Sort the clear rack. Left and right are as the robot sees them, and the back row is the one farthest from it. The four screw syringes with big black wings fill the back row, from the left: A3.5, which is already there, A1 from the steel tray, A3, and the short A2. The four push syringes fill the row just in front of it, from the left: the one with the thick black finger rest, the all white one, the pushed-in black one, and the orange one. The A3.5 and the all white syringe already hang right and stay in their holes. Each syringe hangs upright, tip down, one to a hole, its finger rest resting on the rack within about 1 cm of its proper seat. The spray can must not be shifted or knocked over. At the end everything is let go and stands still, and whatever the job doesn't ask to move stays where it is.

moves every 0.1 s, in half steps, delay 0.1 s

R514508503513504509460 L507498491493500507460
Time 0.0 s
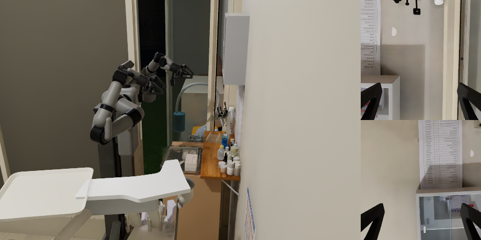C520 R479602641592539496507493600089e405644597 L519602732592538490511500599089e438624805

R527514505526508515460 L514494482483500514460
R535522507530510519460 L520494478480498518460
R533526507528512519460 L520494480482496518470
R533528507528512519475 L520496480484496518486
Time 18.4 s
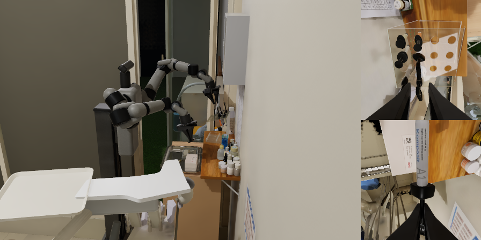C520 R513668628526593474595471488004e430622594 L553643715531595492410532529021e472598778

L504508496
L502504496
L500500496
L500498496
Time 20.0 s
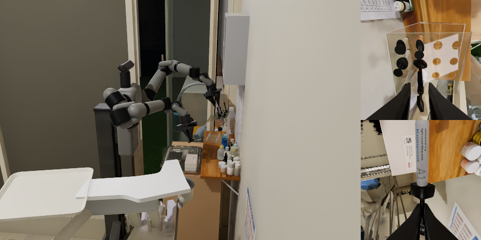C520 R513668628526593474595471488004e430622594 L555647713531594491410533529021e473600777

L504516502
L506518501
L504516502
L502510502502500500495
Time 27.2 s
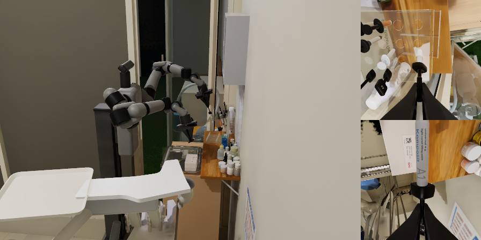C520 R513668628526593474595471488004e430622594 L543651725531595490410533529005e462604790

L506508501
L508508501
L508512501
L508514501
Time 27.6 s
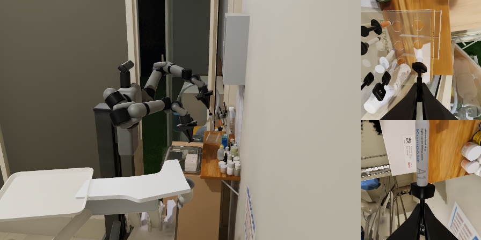C520 R513668628526593474595471488004e430622594 L543653725531595490410533529005e463604790

L506506501498500498519
L506502501500500500519
L504500502500500500512
L504498502
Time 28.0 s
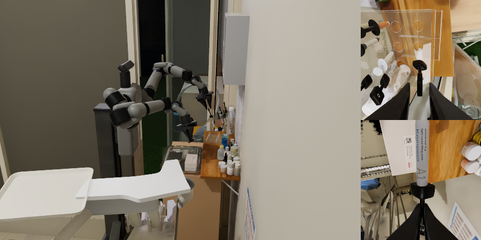C520 R513668628526593474595471488004e430622594 L544655724531595490410533528023e464605790

L504498502
L504498502
hold
hold
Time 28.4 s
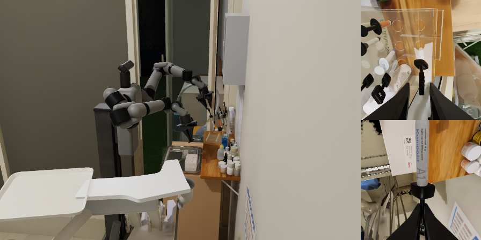C520 R513668628526593474595471488004e430622594 L544654725531594490410533528023e464605790

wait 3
L496484500
L490466501
L499450488
L511440475
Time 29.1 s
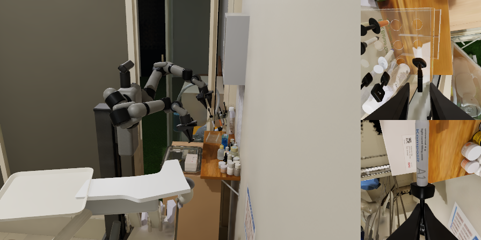C520 R513668628526593474595471488004e430622594 L544652725530595491409532528023e464603789

L528450455
L534470442
L522486458
L524486455
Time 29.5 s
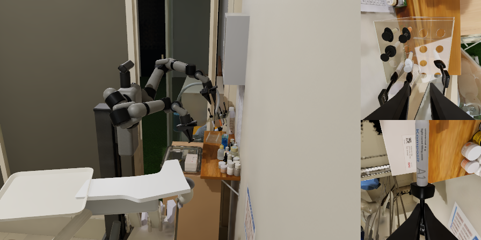C520 R513668628526593474595471488004e430622594 L550644718531595491410532528023e468597782

L535482448500500500500
L526486457
L522508458
L530512457
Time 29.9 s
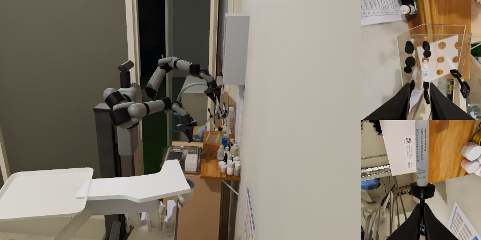C520 R513668628526593474595471488004e430622594 L556641710532595492410533528023e473594773

L523510466
L510524481
L509532491
L510534495
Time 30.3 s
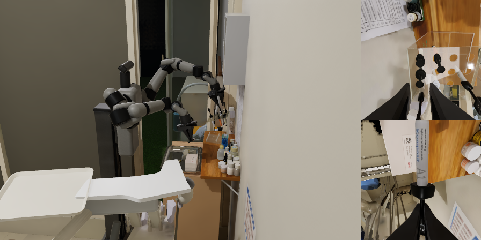C520 R513668628526593474595471488004e430622594 L560644705532594491410533528023e477595768

L506528495
L506520495
L506514497
L504512498
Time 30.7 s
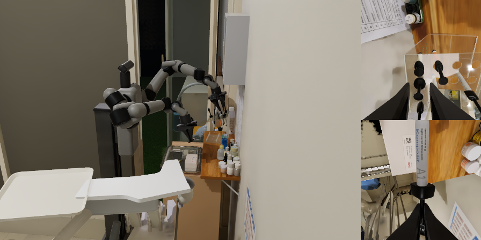C520 R513668628526593474595471488004e430622594 L561649704531595491410532528023e479597767

L504512498
L504514498
L504516498
L504510498
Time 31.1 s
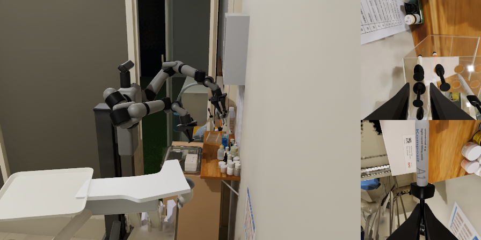C520 R513668628526593474595471488004e430622594 L562652704531595491410532528023e480599766

hold
hold
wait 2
L504506500502498500500
L506512499
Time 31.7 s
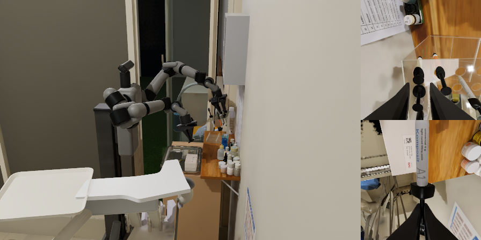C520 R513668628526593474595471488004e430622594 L563653703531595491410532528023e480599766

L504516500502496500500
L504514502
L504512502
L504514502
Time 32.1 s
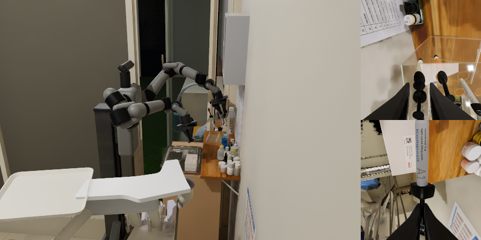C520 R513668628526593474595471488004e430622594 L563656703531595492409532528023e481600765

L504516502
L504514502
L502506502500498500495
L502500502500498500495
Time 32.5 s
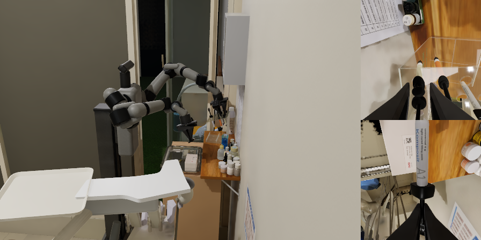C520 R513668628526593474595471488004e430622594 L564658703531595492409532527022e482601764

L500500502500498500492
L500500502500498500492
L500500502500498500493
L498500502500500500495
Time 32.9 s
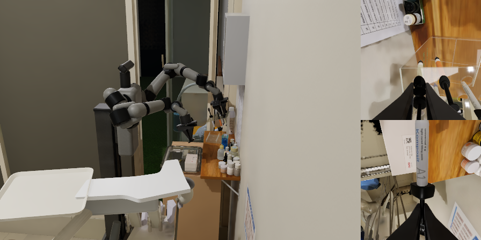C520 R513668628526593474595471488004e430622594 L564658703531595492409532527014e482601764

L500500500500500500495
L500500500500500500495
L500500500500500500506
hold
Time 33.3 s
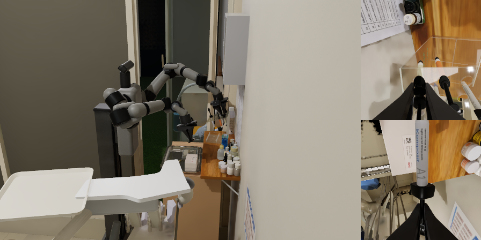C520 R513668628526593474595471488004e430622594 L564658703531595492409532527013e482601764

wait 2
L498492500
L498482500
L496462500
L490448503
L483412508
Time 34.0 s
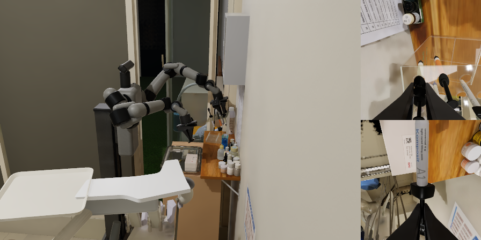C520 R513668628526593474595471488004e430622594 L564656703531595493409531527013e481599764

L475388509
L471400509
L469426511
L467472528500500498500
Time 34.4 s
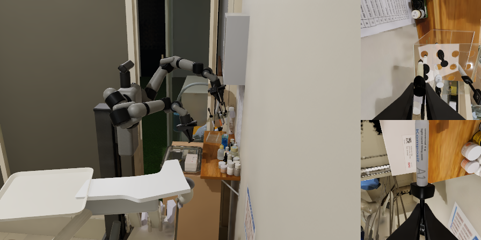C520 R513668628526593474595471488004e430622594 L560637706533594493409533526014e476593767

L468498537
L475502533
L490506521498500496500
L497514512
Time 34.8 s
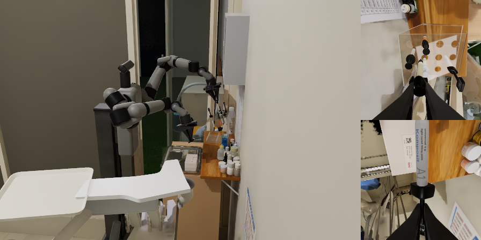C520 R513668628526593474595471488004e430622594 L554637712532594493409533526014e472593774

L497518508
L497518506
L499514506
L502512504
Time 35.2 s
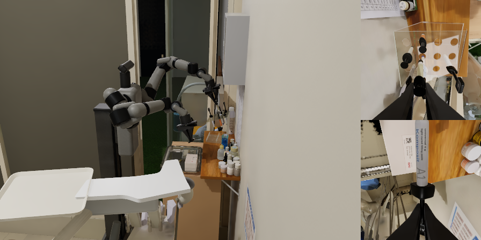C520 R513668628526593474595471488004e430622594 L554640713533594492410534526014e471594776

L504514500
L504514498
L502514498
L502506498
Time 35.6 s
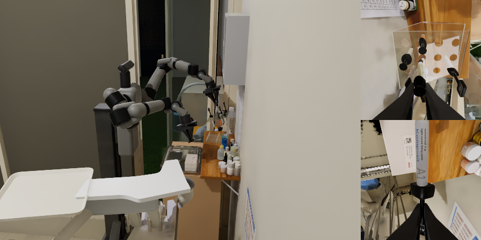C520 R513668628526593474595471488004e430622594 L554642714534594492410535525014e471595777

hold
hold
hold
L498504502
L499506506
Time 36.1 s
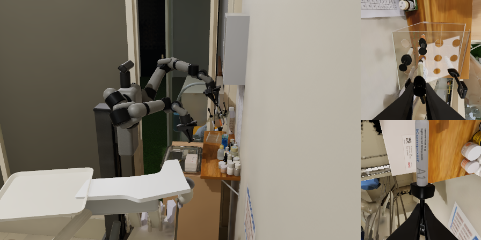C520 R513668628526593474595471488004e430622594 L554643714534594492410535526014e472596777

L498514504
L502516504
L502514502
L504514502
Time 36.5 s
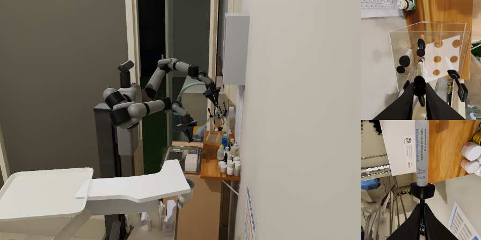C520 R513668628526593474595471488004e430622594 L555645714534594492410535526014e472597777

L504514500
L506516499
L504510500
L500506500
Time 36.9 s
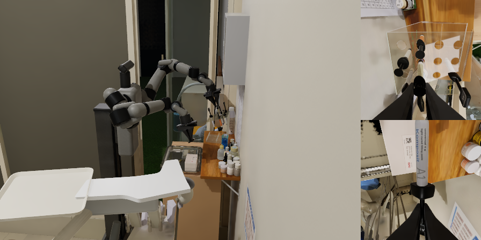C520 R513668628526593474595471488004e430622594 L555647714534594492410535526014e473598777

hold
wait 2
L510516499
L516530496
L510530497
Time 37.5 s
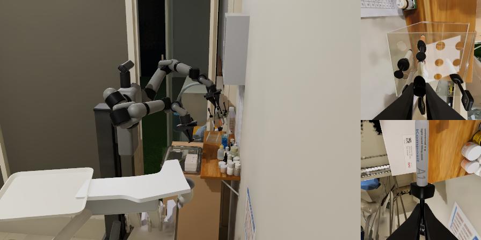C520 R513668628526593474595471488004e430622594 L556649714534594492410535526014e473598777

L508526497
L510520497
L508522497
L506520497
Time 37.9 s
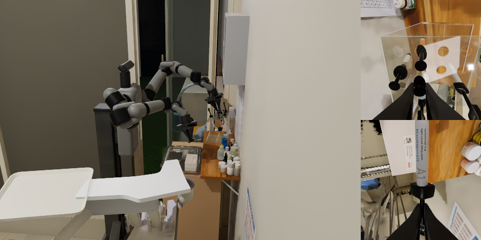C520 R513668628526593474595471488004e430622594 L558655713534594492410535526014e475600776

L508514497
L506510497
L504512498
L506512497
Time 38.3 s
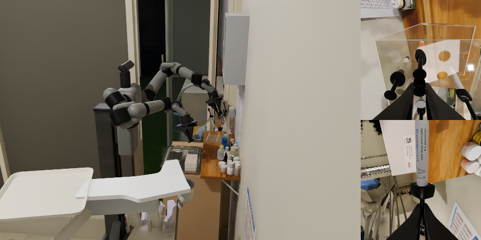C520 R513668628526593474595471488004e430622594 L559657713534594492410535526014e476601775

L506512499
L504508500500500498514e501492494
L502502500500500498510e499490494
L498496496500500500505
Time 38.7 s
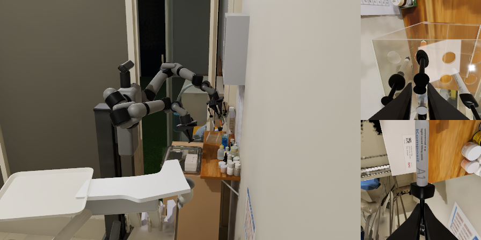C520 R513668628526593474595471488004e430622594 L560660714535594492410535525021e477602775

L495494492
L495496492
L495496492
L497498494
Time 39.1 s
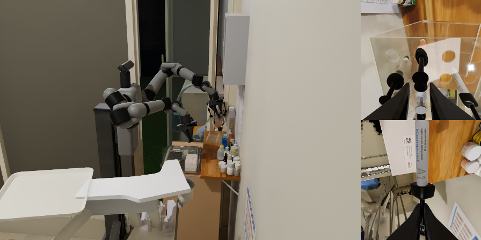C520 R513668628526593474595471488004e430622594 L560660714534594493410535525024e476601774

hold
hold
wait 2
L496482500
L492466499
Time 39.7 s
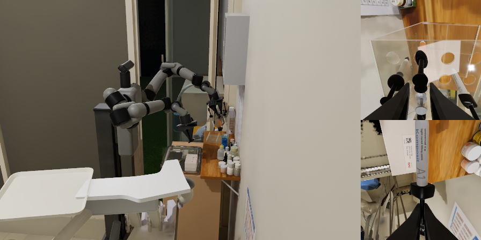C520 R513668628526593474595471488004e430622594 L560660713534594492410535525024e476601774

L486444501
L481432510
L482430522498494500500
L487434529498492502500
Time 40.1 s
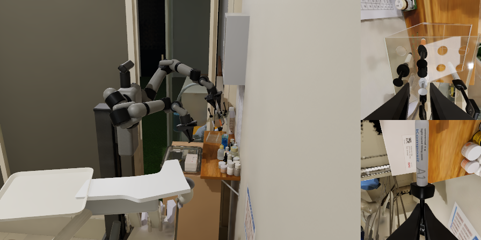C520 R513668628526593474595471488004e430622594 L557649713534594493410535526024e474597775

L499462548494486505500
L510486557492482505500
L512502555494482505500
L512510543494484505500
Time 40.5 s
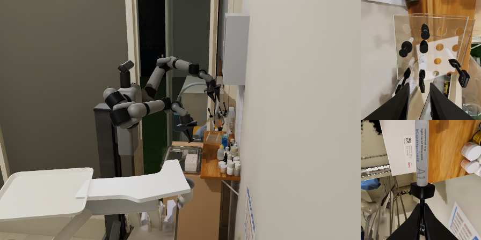C520 R513668628526593474595471488004e430622594 L556642720534594493408534519024e470595778

L512510537494486505500
L514514537496488504500
L511514533496490504500
L509510527496490502500
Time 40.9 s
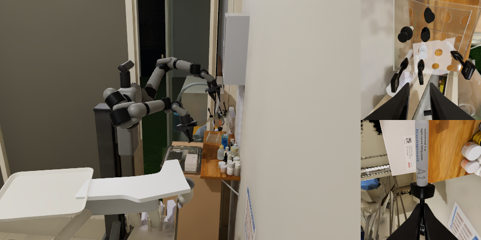C520 R513668628526593474595471488004e430622594 L558644725532594493406533512024e470596780

L506506521496492502500
L505510514
L507516511
L509520511
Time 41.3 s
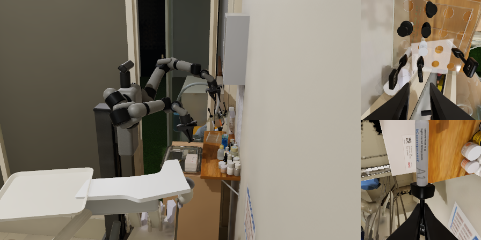C520 R513668628526593474595471488004e430622594 L558644727532595493406532510024e470597780

L511518509
L509512509
L505508508
L505506508
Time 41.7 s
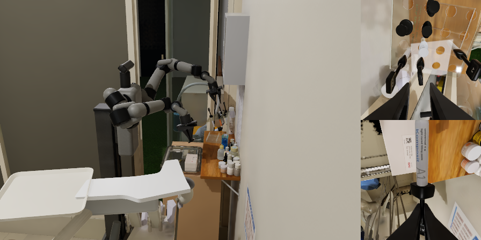C520 R513668628526593474595471488004e430622594 L559647727532595492406532509024e470598781

L505504508
L505504508
L503504508
L503504506
L502504504
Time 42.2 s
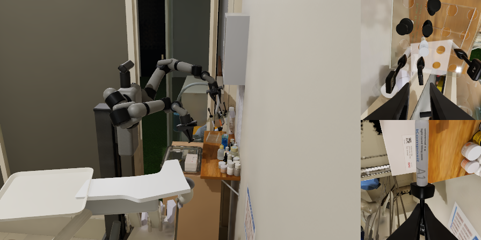C520 R513668628526593474595471488004e430622594 L559647728531595492406532508024e470598781

L500502504
hold
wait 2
L502510500
L504518500
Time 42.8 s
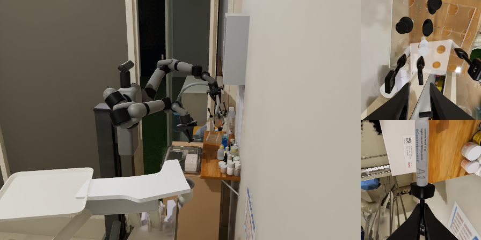C520 R513668628526593474595471488004e430622594 L559648728531595492406532508024e470599781

L504522500
L504520498
L504512496
L504510498
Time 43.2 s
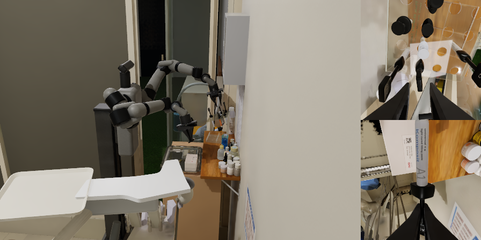C520 R513668628526593474595471488004e430622594 L560651728531595492405532507024e471600781

L506512499
L506514499
L504512498
L504504498502500500495
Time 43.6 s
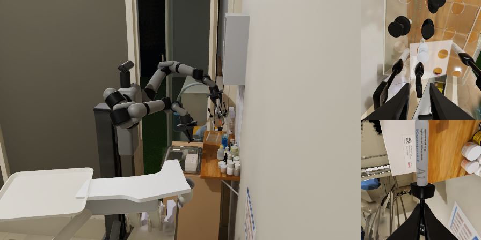C520 R513668628526593474595471488004e430622594 L561653728531595493405532507024e472601780

L502500498500500500495
L502500498500500500492
L502498500500500498492
L502498500500500498494
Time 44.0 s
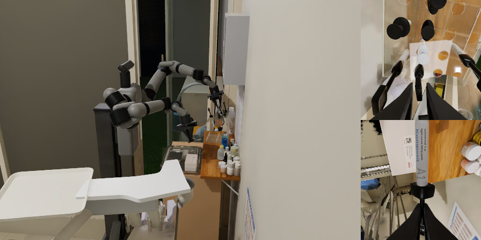C520 R513668628526593474595471488004e430622594 L561654728531595493405532507013e472601780

L500500500500500500495
L500500500500500500495
L500500500500500500495
L500500500500500500495
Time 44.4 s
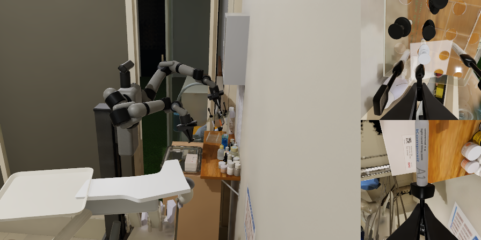C520 R513668628526593474595471488004e430622594 L561654728532595493406532507006e472601780

L500500500500500500495
L500500500500500500506
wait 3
L500490500
L500482500
L498472502
L498466500
L494458501
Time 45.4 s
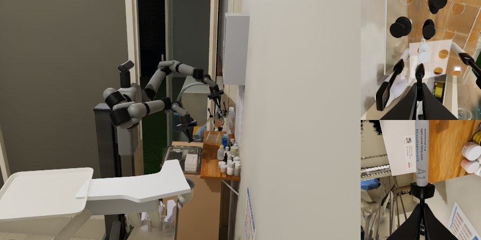C520 R513668628526593474595471488004e430622594 L561652728531595493405531507006e472600780

L492452503
L481422506
L471396507
L472390501500502496500
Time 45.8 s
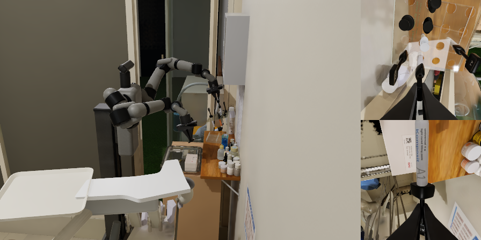C520 R513668628526593474595471488004e430622594 L558642729530595493405530507006e470596780

L475406490502504498500
L486444461502510500500
L499468436504514500500
L500490438506514501500
